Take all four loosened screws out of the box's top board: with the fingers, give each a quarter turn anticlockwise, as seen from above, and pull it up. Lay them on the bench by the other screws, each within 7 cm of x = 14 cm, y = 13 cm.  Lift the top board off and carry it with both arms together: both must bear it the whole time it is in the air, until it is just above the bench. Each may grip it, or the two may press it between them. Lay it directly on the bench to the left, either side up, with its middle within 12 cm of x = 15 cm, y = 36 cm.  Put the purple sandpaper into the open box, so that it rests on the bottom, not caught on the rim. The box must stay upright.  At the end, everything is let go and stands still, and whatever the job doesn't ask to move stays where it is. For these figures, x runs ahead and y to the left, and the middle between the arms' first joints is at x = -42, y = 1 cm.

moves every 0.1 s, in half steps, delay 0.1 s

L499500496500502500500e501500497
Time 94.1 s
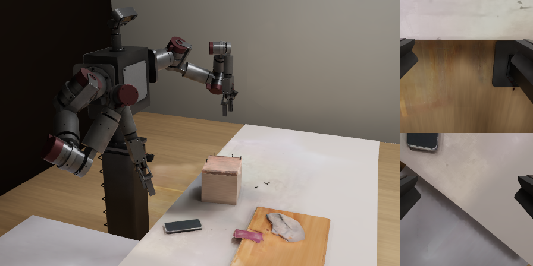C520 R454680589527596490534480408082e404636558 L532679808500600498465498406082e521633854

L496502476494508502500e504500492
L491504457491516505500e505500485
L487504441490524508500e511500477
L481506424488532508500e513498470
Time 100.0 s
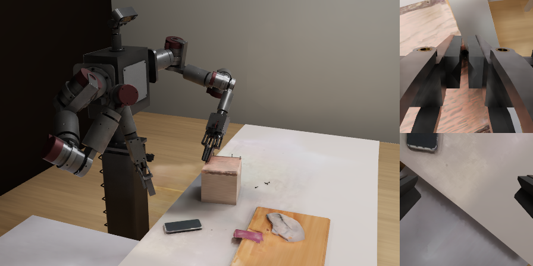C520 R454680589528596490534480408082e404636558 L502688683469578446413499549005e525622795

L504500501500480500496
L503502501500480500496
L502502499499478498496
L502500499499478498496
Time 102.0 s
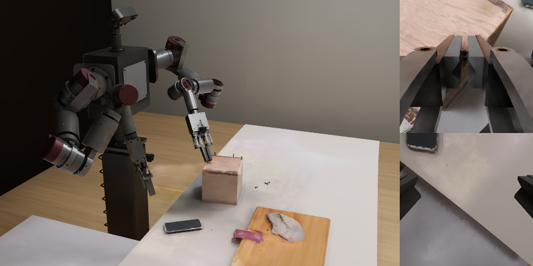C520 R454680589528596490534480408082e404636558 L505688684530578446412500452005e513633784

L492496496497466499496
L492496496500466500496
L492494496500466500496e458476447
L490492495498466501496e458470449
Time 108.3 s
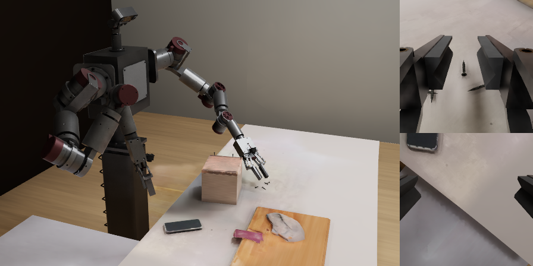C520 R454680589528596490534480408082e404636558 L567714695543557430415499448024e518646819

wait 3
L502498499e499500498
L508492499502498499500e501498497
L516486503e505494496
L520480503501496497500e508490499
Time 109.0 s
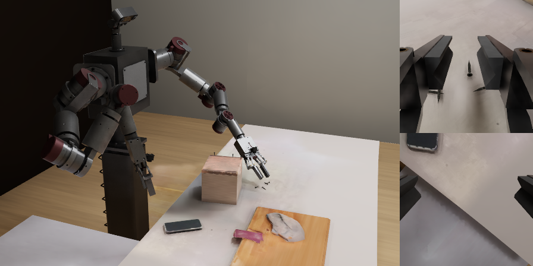C520 R454680589528596490534480408082e404636558 L569714696544557431415501447024e519645819

L528474507505496496500e509486497
L531470508508498497500e512484498
L529468511506498500500e514480497
L524468513507498502500e515478499
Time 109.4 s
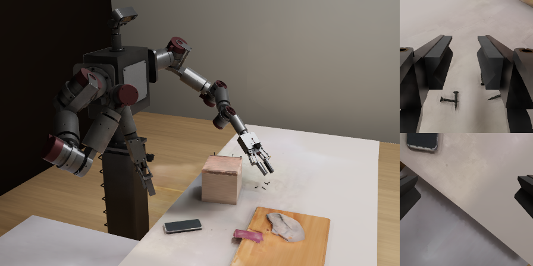C520 R454680589528596490534480408082e404636558 L573709697546559434416505446024e521643818

L519468512510500503500e516476496
L510468509512504504500e516474496
L496468508512508504500e516472496
L483468506513512506500e516470498
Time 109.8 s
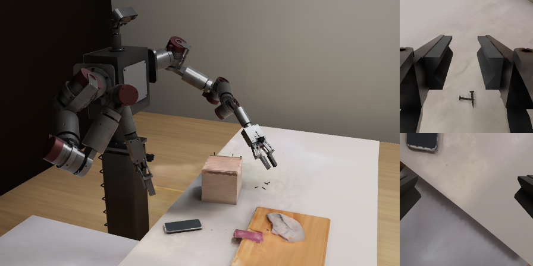C520 R454680589528596490534480408082e404636558 L576703700543566438414509449024e524638818

L470470506513516508500e516468498
L454468502512520509500e516468498
L443464501512524509500e515468501
L432462499510530509500e515468499
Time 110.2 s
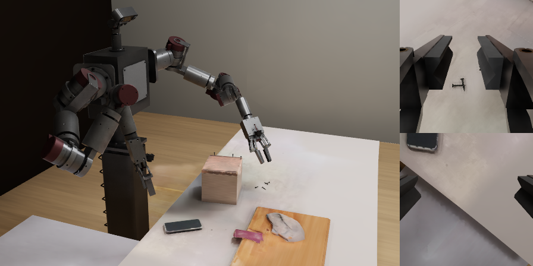C520 R454680589528596490534480408082e404636558 L568697701531574440407509463024e527631817

L419460499508534510500e513468500
L409456501508536510500e513468500
L403452501505538509500e512468498
L401450501503540508500e511470500
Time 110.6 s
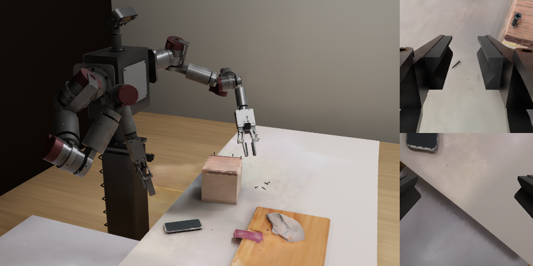C520 R454680589528596490534480408082e404636558 L550689701510580440401505490024e530625818

L403450507502540506500e509474501
L404448511500540506500e507476502
L411452513498538505500e507478502
L420456514497532503500e505480502
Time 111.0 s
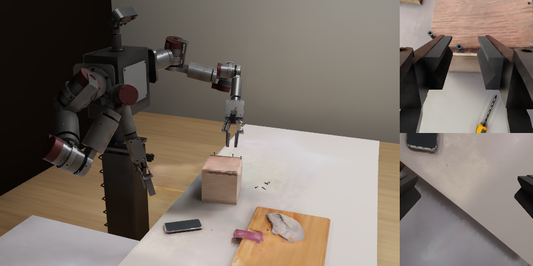C520 R454680589528596490534480408082e404636558 L528679703488580441402501521024e532620818

L431460514497528503500e505482502
L445466513497524503500e504486501
L461476510498518501500e502490499
L479486506498510501500e502494499
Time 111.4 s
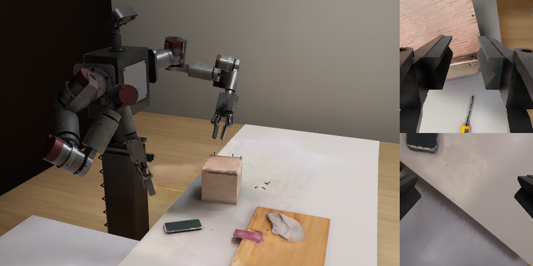C520 R454680589528596490534480408082e404636558 L515672706474579444409499541024e532616818

L492494501e500498500
hold
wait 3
L499536490e495518493
L492606473e484552485
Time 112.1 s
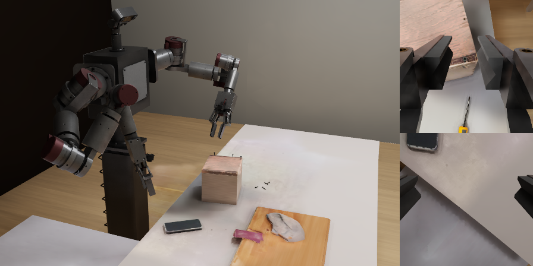C520 R454680589528596490534480408082e404636558 L513671706473578444410500543024e532617818

L483626476e481560483
L484568491e488534491
L494518500
hold
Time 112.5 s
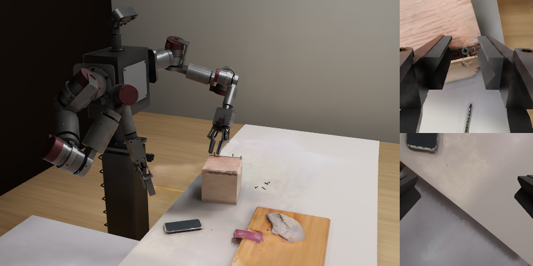C520 R454680589528596490534480408082e404636558 L512688703472578444410499543024e530624816

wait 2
L497500499
L497498499
L498498501500500500476
L500500500500500500476
L500500500500498500488
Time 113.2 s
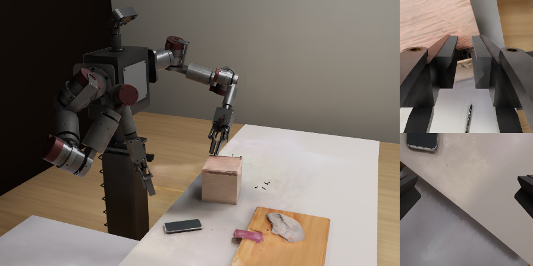C520 R454680589528596490534480408082e404636558 L511688703472578444410500544009e530624816

hold
hold
hold
L500500500500496500496
L502500499500492500496
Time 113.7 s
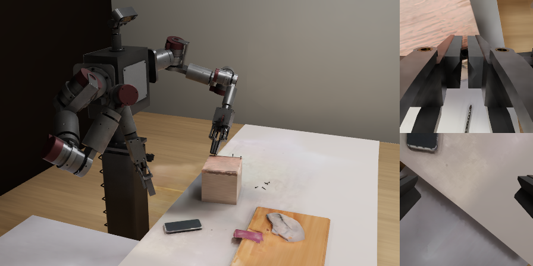C520 R454680589528596490534480408082e404636558 L511688703473578444410499543005e530625816

L502500499500488500496
L503500501500482500496
L503500501500478500496
L502502499499478498496
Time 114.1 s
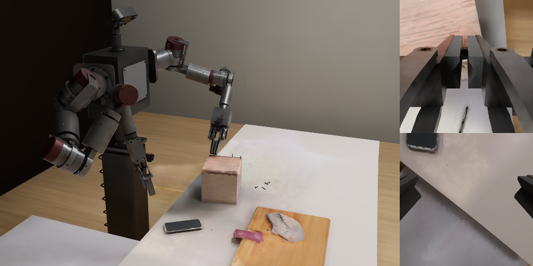C520 R454680589528596490534480408082e404636558 L511688702479578441405499532005e530625818

L503502501499478498496
L503500501499478498496
L500500500499478498496
L497500499499478498497
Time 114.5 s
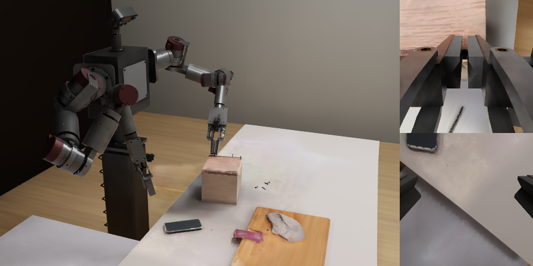C520 R454680589528596490534480408082e404636558 L512688702490578439401499515004e529628820

L497500499500478500500
L497500499500478500500
L499500498500476500500
L499498498499476498499
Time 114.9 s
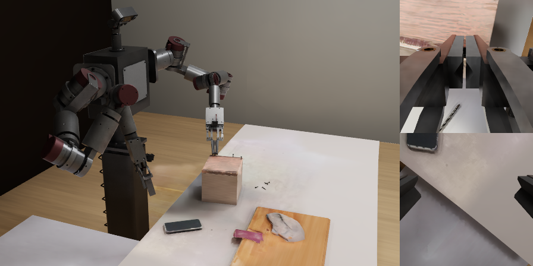C520 R454680589528596490534480408082e404636558 L513688703502579438400499496002e527631818

L497498499499476498499
L497498499498476501499
L497498497497474499499
L497498499499472498499
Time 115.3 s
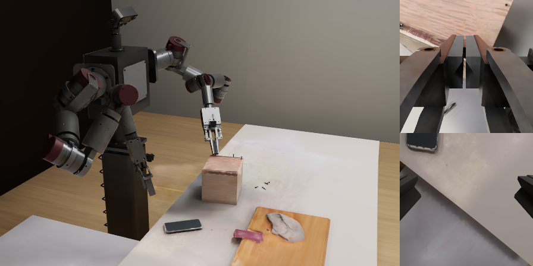C520 R454680589528596490534480408082e404636558 L513688703514579440403500477002e525635813

L495496498500470500499
L494496496498468501499
L495498498497468499499
L497498497499468498499
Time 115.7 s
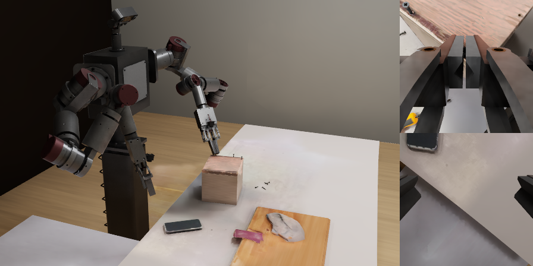C520 R454680589528596490534480408082e404636558 L514688703529578445411500454002e520638803

L494496496500466500499
L492494494498466501499
L494494496497466499499
L494494496497466499499
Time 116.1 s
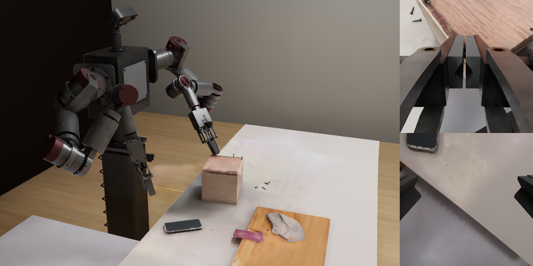C520 R454680589528596490534480408082e404636558 L514688703543578455427501432002e512641791

L494492494498466501499
L494490496498466501499
L492492494498466501499
L494492496498466501499
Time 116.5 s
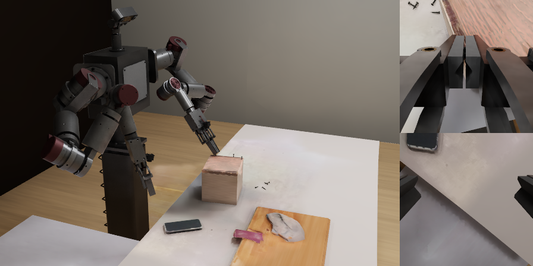C520 R454680589528596490534480408082e404636558 L515688704554578468448501415002e504640779

L496486495497480499499
L496482495e507472485
L499478496e520466491
L501472496
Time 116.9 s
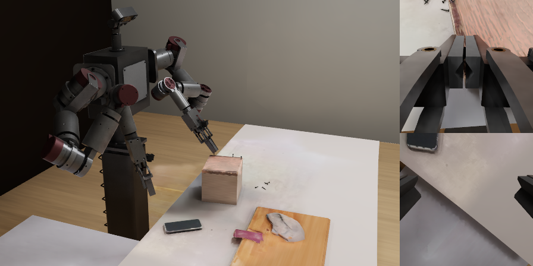C520 R454680589528596490534480408082e404636558 L513685703557578474458501409002e500637773

L507472495501516502499
L510476492504532505499
L521478494504534505499
L524480496504534505499e562466544
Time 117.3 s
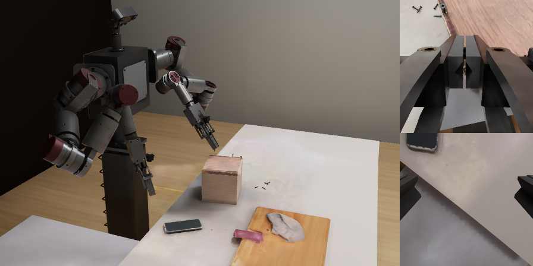C520 R454680589528596490534480408082e404636558 L514681702552580469446503416002e505633775

L524482496504532505499e561464546
L526480495504532505499
L523480494505534507499
L524480496505534507499
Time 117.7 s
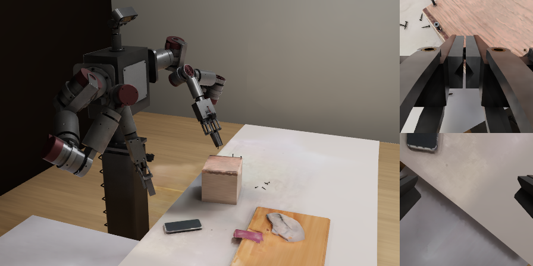C520 R454680589528596490534480408082e404636558 L518678701537584460422504437002e518626785

L524480496504532505499
L523480494504532505499
L514488497501516504499
L506494500
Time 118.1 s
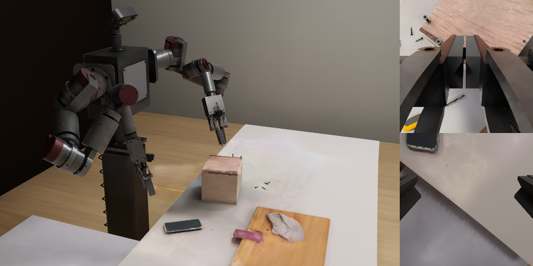C520 R454680589528596490534480408082e404636558 L522675700523587457409503459002e524622793

hold
hold
L508502506496498499499e504510516
L523514524487500500499e513536559
L540530552480500499499e514562612
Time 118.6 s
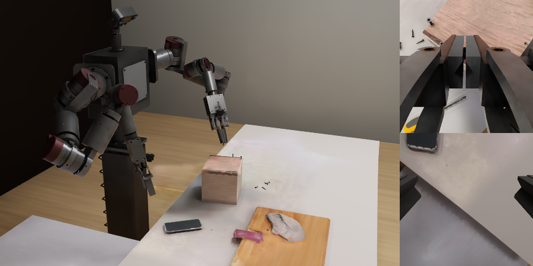C520 R454680589528596490534480408082e404636558 L523675701522586454409502459002e525624797

L543534578476500494499e506570649
L531526593480502490499e493560660
L517516589485502493499e484540640
L505510562490502495499e485520595
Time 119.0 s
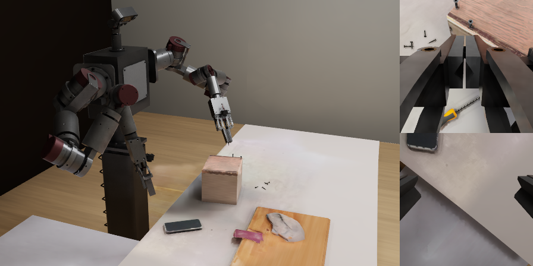C520 R454680589528596490534480408082e404636558 L529679715525576440407500462002e526635823

L502506529e491508541
L501504510
hold
hold
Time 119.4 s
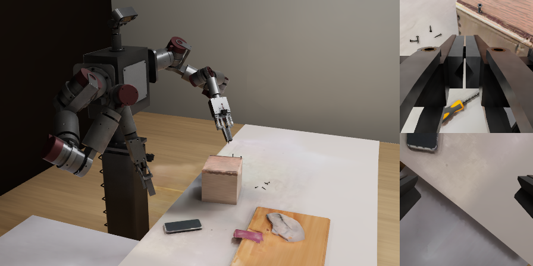C520 R454680589528596490534480408082e404636558 L529680721525574438407501463002e524638834

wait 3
L502498495e500500494
L510496480497502499499e498506488
L517492460493504498499e494516483
L527490446489506500499e488524479
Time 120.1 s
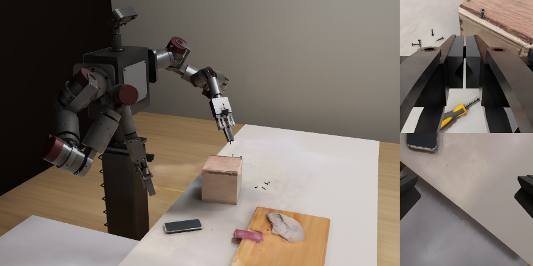C520 R454680589528596490534480408082e404636558 L532679719526573437407501463002e523639832

L536492434487506500499e484530472
L547494430487504498499e480536467
L552500426484506497499e473540465
L561512432485504499499e468542465
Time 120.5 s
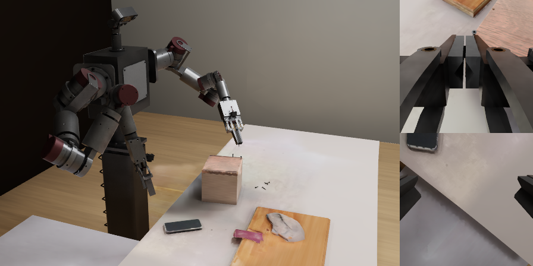C520 R454680589528596490534480408082e404636558 L540678707524567430405501467002e520644828

L566524440485500499499e463544462
L562540448485500499499e457546462
L559562462489498500499e455544463
L554580472492496501500e452540462
